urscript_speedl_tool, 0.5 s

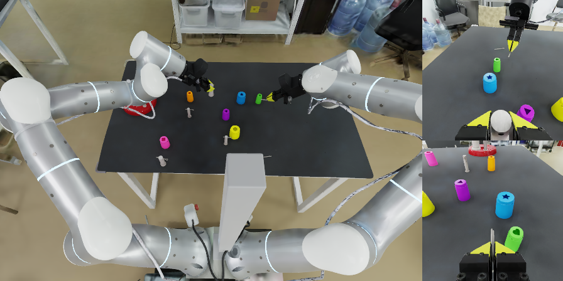R 269 888 741, -69 71 13, 18 0 98, 3. L -12 812 745, 69 71 10, 16 -2 -99, 19. Camera 969, -1 87 50, 100 1 0

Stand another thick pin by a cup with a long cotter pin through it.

speedl(in_tool([0.008, -0.047, 0.019, 0.11, 0.01, -0.11]), a=5) # right
rq_move(255) # right
speedl(in_tool([0.071, 0.047, 0.072, -0.08, 0.00, 0.10]), a=5) # left
rq_move(255) # left
